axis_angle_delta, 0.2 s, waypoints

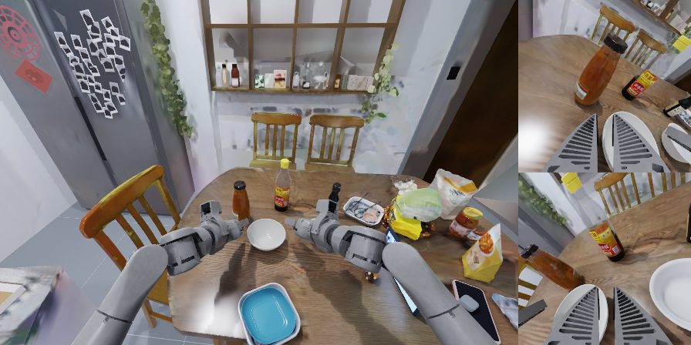R 592 -90 102, 75 34 -57, 4 -88 -47, 25. L 591 88 100, 76 -32 -57, -2 -88 47, 26. Base. Camera 51 27 671, 84 0 -54, 0 -100 0

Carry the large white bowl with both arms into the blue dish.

right position: 0.0 0.0 0.0; rotation: 0.98 0.20 0.02 0.1; gripper: 2.6
left position: 0.0 0.0 -0.1
base: 0.0 0.0 0.0
